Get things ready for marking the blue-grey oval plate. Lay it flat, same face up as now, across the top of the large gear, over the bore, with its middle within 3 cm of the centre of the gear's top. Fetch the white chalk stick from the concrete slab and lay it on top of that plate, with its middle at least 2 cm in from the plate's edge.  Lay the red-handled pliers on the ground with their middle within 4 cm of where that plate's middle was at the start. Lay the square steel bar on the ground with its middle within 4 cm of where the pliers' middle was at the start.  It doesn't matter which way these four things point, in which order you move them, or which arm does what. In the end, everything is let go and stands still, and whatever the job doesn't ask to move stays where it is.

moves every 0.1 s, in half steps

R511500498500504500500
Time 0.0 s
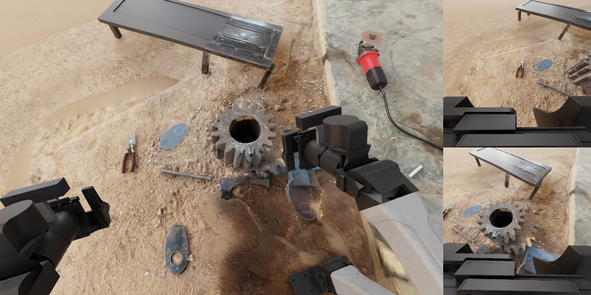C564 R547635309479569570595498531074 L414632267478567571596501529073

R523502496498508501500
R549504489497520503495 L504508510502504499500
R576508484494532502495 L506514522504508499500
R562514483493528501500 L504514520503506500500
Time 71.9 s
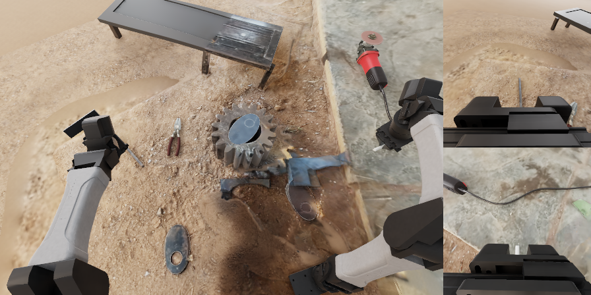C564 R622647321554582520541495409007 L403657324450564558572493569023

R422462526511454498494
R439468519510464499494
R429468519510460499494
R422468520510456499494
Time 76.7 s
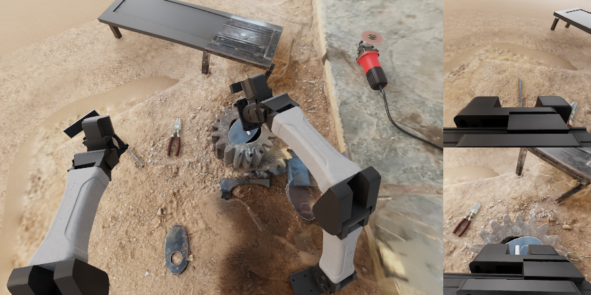C564 R515658344477582552592501539007 L403657324450564558572493569023

R497494505508504501494
R497494503508504501494
R498494501506504500494
R498496501506504500494
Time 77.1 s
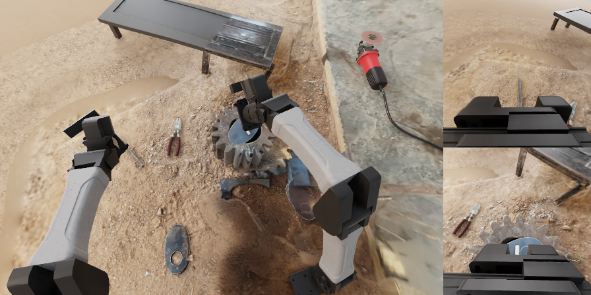C564 R514658344477582553592501538007 L403657324450564558572493569023

R498496501506504500494
R498496501
R498496501
R498496501
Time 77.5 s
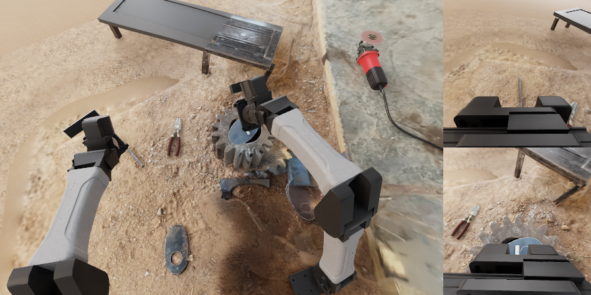C564 R514658345478581555593500537007 L403657324450564558572493569023

R498496501
R500496500
R500496500
R500496497
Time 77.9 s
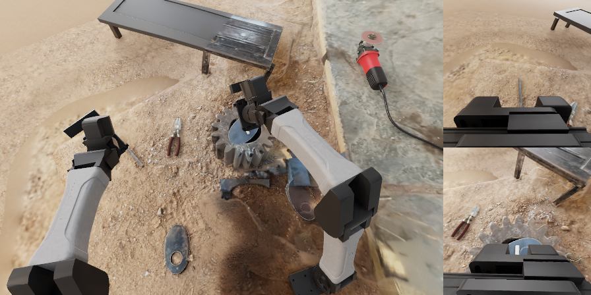C564 R514658345478580555593500537007 L403657324450564558572493569023

R500496497
R500486497500500500515
R500476497500500500515
R500468497500500500514
R500458497
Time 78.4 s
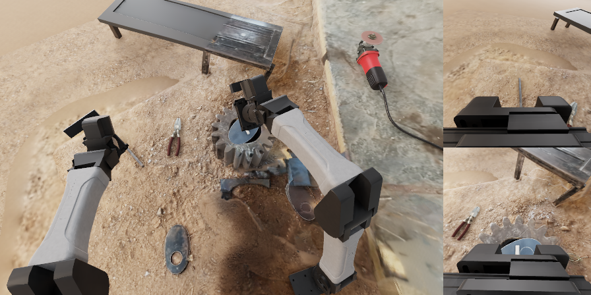C564 R514656345478580556593500537021 L403657324450564558572493569023

R500446497504500502500
R502442493508500503500
R507420486514500507500
R508390482523500511500
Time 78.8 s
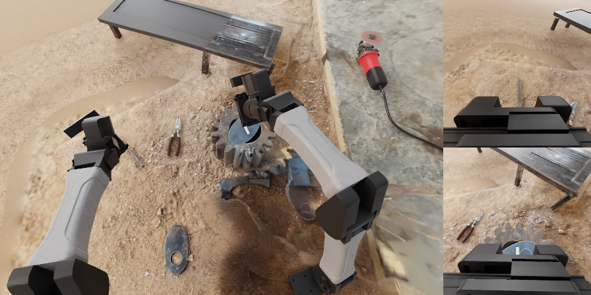C564 R514649346476577560593501537020 L403657324450564558572493569023

R520378459522500510500
R528382441518500508500
R535398427511500506500
R541420416
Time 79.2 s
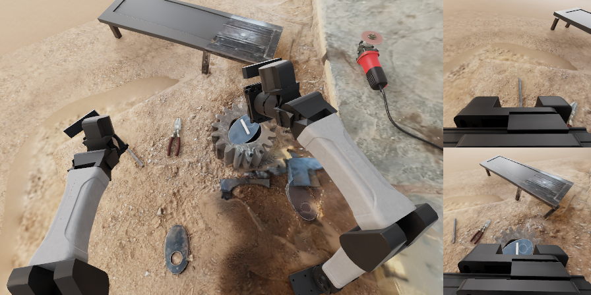C564 R517628338471567569593502537020 L403657324450564558572493569023

R533462434
R523494456490500495500
R511520477488500492500
R508532482485500492500
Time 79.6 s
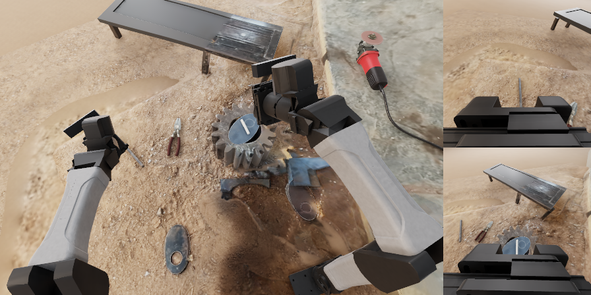C564 R520622333470565570593503537020 L403657324450564558572493569023

R507528483486500493500
R507528486489500494500
R505524490490500495500
R502518493493500495500
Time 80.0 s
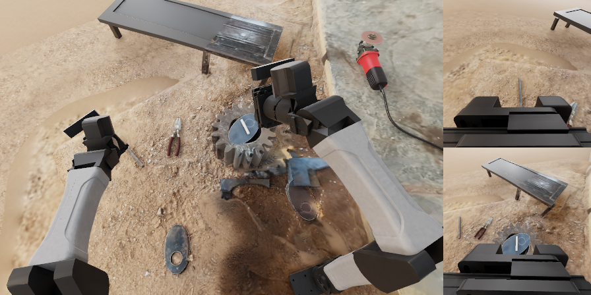C564 R521624331472568568593502537020 L403657324450564558572493569023

R500510497
R498506501
R498504504
R500504506
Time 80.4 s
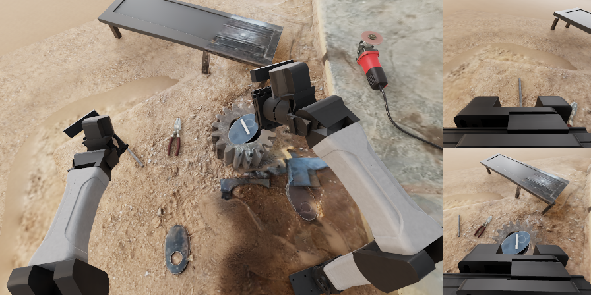C564 R521625331473569567593502537020 L403657324450564558572493569023

R500502506
R498500504
R498498504
R498496504
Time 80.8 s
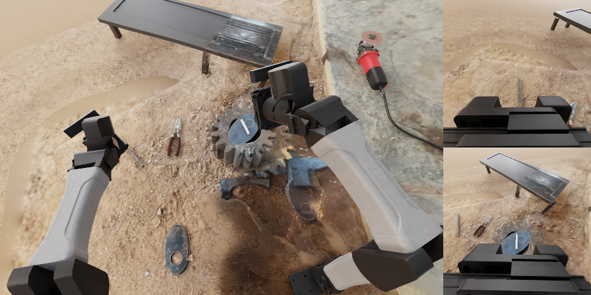C564 R521626331473570566593501537020 L403657324450564558572493569023

R498496504
R500496503
R500494503
R500494503
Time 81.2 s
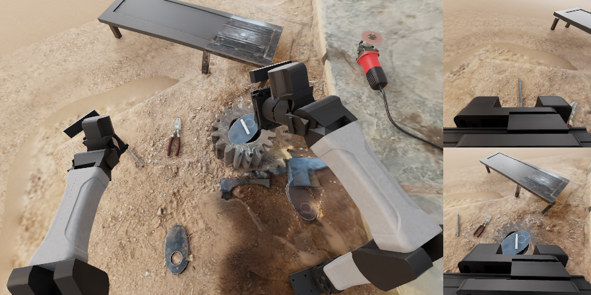C564 R521626331473570566593501537020 L403657324450564558572493569023

R500494503
R500494503
R500494503
R500494503
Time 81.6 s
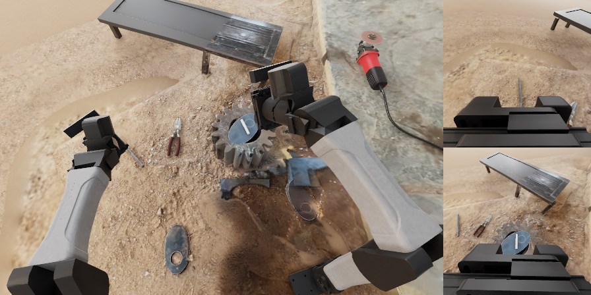C564 R521626331473570566593501537020 L403657324450564558572493569023

R500494503
R500494503
R500494503
R500494503
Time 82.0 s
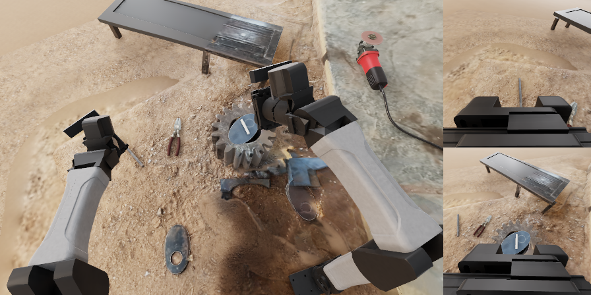C564 R521626331473570566593501537020 L403657324450564558572493569023

R498496501
R498496501
done
